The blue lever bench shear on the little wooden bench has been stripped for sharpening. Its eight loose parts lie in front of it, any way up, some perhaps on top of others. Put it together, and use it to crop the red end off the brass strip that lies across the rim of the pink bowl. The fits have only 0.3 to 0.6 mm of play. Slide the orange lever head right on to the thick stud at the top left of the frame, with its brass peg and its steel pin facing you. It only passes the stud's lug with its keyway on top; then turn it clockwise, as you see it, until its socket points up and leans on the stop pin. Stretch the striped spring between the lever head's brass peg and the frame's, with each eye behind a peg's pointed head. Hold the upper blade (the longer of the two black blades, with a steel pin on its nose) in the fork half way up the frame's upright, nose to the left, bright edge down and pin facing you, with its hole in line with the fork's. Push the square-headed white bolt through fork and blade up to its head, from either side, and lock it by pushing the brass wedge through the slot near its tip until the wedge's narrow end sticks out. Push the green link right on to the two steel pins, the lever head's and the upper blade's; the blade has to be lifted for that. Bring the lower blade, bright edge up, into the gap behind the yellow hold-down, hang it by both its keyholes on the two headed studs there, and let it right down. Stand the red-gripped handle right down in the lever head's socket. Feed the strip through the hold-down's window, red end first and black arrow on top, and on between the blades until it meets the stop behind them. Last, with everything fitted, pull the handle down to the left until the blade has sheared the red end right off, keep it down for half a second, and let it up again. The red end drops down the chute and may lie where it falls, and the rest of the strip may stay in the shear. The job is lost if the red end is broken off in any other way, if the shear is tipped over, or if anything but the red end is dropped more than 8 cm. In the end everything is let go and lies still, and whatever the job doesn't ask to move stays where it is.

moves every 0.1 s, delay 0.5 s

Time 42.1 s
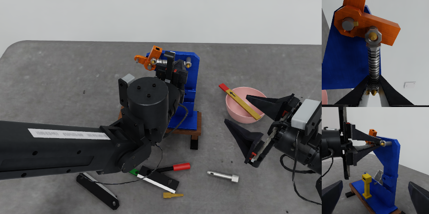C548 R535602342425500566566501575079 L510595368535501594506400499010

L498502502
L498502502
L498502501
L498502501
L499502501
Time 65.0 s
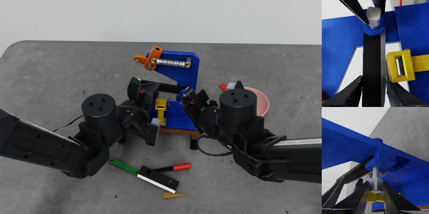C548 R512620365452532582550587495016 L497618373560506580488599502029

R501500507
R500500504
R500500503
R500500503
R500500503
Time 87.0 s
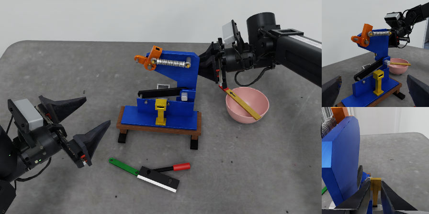C548 R513610382404528508510506599012 L468602341574499567567499426080

R503501500497501500490
R503500500
R503500500
hold
hold
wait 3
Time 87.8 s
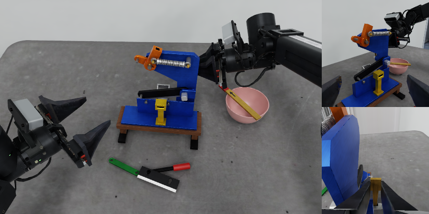C548 R513610382404528508511508599012 L468602341574499567567499426080

hold
hold
hold
hold
R499500500
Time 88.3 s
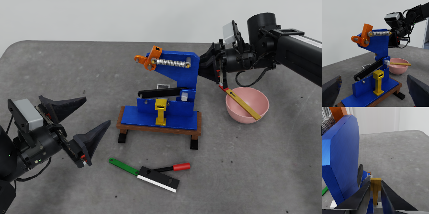C548 R514610382404528509511509599012 L468602341574499567567499426080

R498499500
R498499500
R498499500
R498499499
R498500499
R498500499
hold
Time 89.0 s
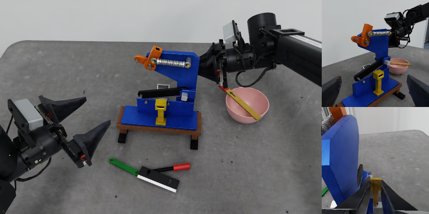C548 R514610382404528509512509599012 L468602341574499567567499426080

hold
hold
hold
hold
hold
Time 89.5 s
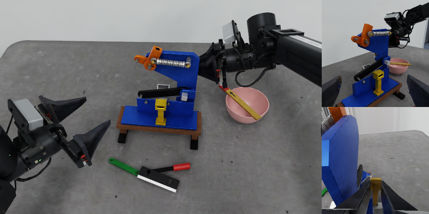C548 R514610382404528509511509599012 L468602341574499567567499426080

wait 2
R500500500
R500501500501499499490
hold
R500503500
R500507500
R501509501
R502511501
R502512501
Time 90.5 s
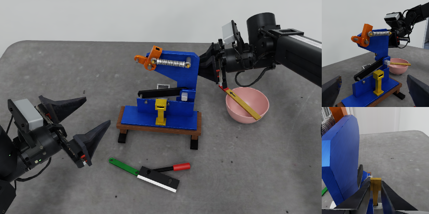C548 R513610382404528508511508599012 L468602341574499567567499426080

R502512501
R502512501
R502512501
R502512501
R502509501
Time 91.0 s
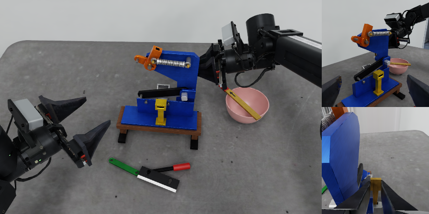C548 R514611382404528508511507599012 L468602341574499567567499426080

R501506501
R501506501
R501506501
R501506501
R501506501
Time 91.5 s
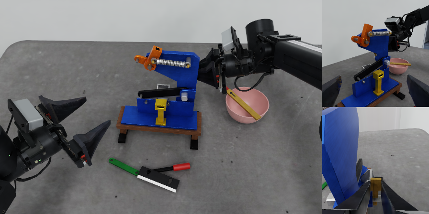C548 R514614382404528508510507599012 L468602341574499567567499426080

R501506501
R501505501
R501505501
R501505501
R501504501
R501504501
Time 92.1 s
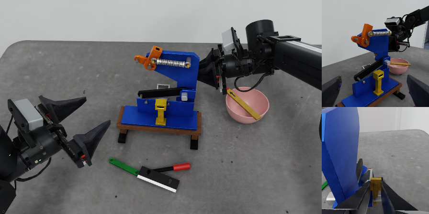C548 R514614382404527508510507599012 L468602341574499567567499426080

R501504501
R501503501
R500500500500500500490
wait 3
R500498499 L502512501484489499494
R499496499500499501490 L504524501467478497494
R499497499500499501514 L502535503457471496489
R499496499501499501508 L499542503454469496492
R509495499501505501500 L498541501454469495488
R518487498502509503500 L499540499454469495491
R530487501502516502500 L500540497455469495488
R536485503503519502500 L500539495455469496492
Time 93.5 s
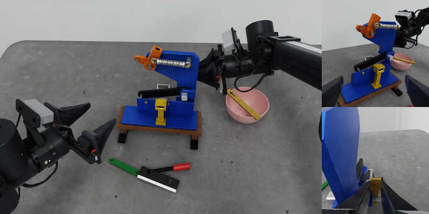C548 R514614382404528507510507599014 L470607341559520578580477445071

R521480503505511503500 L499538494455469496489
R506479502506503504500 L499537492455468496492
R503476472508506508520 L500537490454469496488
R508470444511512511520 L501535489454469496492
R512457437517515513531 L502534488454469496489
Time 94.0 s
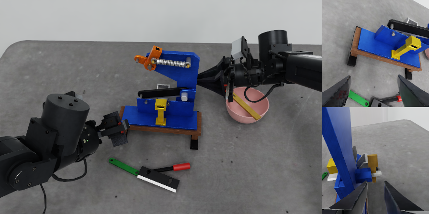C548 R525619381409532526531511595019 L473623343527571565588455513053

R514455438518517513522 L502532487454470496492
R514459436516517513531 L500520488470481499495
R514461434516517513522 L497508488487492501500
R507470459512509509511 L499500492496498501500
R501479485508501504500 L499500495
